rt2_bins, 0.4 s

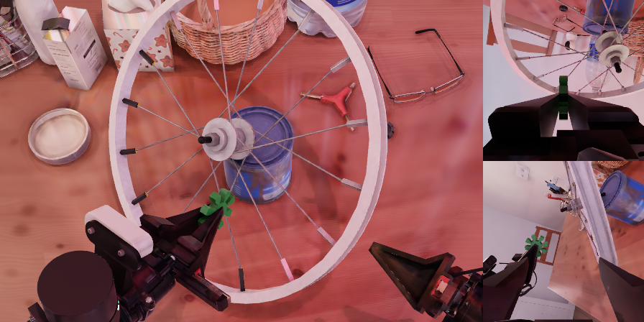R 222 -140 231, 63 76 -15, 20 -34 -92, 70. L 273 42 242, 74 -64 -20, 62 77 -17, 9. Camera -7 -15 844, 50 4 -87, -1 -100 -5

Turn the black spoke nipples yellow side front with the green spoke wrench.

0 142 106 128 103 107 136 110 161 157 125 140 164 127 255
